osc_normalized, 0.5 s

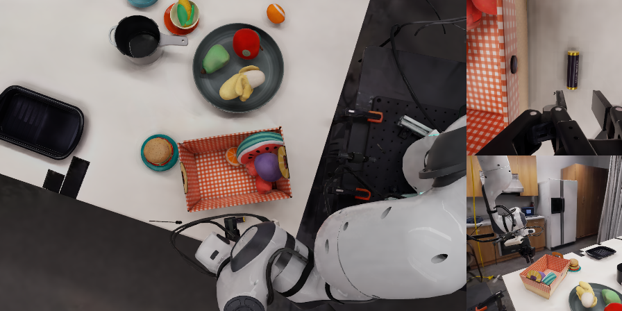R 460 252 77, 11 -26 -96, -33 90 -28, 33. Camera 479 133 1041, 1 -7 -100, -98 -18 0

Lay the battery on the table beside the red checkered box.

[-0.013, 0.033, 0.265, -0.006, -0.002, -0.005, 0.28]
